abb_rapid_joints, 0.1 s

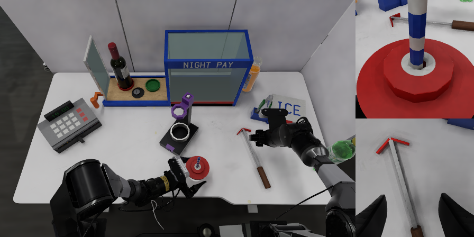R joints 3 85 -47 -3 39 4, 308 -302 119, 34 1 -94, 0 -100 -1, 52. L joints -62 115 -31 -1 -54 1, 203 -60 60, 43 -79 -44, -88 -48 1, 89. Camera -4 -9 855, 47 2 -88, 2 -100 -1
T_ROB_R: MoveAbsJ [2.7,85.1,-47.1,-3.4,39.0,3.6], vmax, fine, tool0;
T_ROB_R: g_MoveTo 51.8;
T_ROB_L: MoveAbsJ [-61.9,114.6,-30.7,-0.5,-53.9,1.1], vmax, fine, tool0;
T_ROB_L: g_MoveTo 89.1;

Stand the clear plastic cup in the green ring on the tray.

T_ROB_R: g_MoveTo 51.7;
T_ROB_L: MoveAbsJ [-61.9,114.6,-30.9,-0.6,-53.6,1.1], vmax, fine, tool0;
T_ROB_L: g_MoveTo 89.7;
